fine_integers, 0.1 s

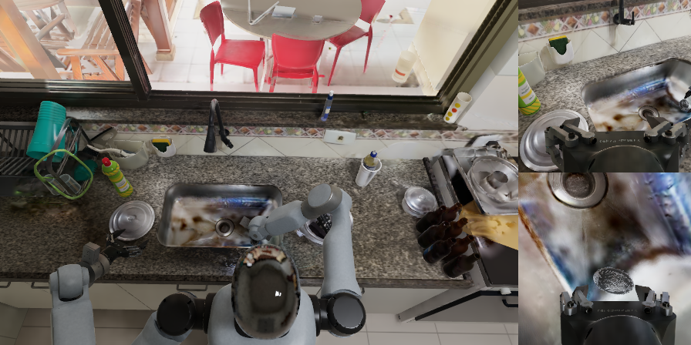R 454 3 21, 31 -1 -95, 83 -50 27, 73. L 301 461 373, 76 -30 -58, -38 -92 -3, 102. Camera -157 19 1479, 56 -1 -83, 1 -100 2
45360,251,2051,25537,14813,3973,7327,30057,46123,37334,26063,-5319,13566,10180

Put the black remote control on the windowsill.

43969,223,6521,25548,14810,3981,7408,30057,46123,37334,26063,-5319,13566,10180
